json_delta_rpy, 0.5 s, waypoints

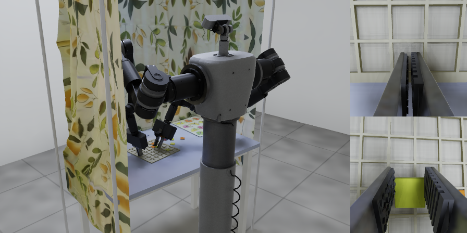R 412 68 40, 3 48 -87, 99 10 9, 25. L 424 181 21, 3 -24 -97, -99 -10 0, 3. Camera -1028 1153 875, 72 -61 -34, -65 -76 0

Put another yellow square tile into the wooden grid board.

{"right": {"position": {"x": -2.4, "y": -4.1, "z": -6.1}, "rotation": {"roll": -0.3, "pitch": 0.1, "yaw": -0.1}, "grip": 0.24}, "left": {"position": {"x": -0.5, "y": 0.3, "z": 0.1}, "rotation": {"roll": 0.6, "pitch": 0.2, "yaw": 0.5}, "grip": 0.02}}
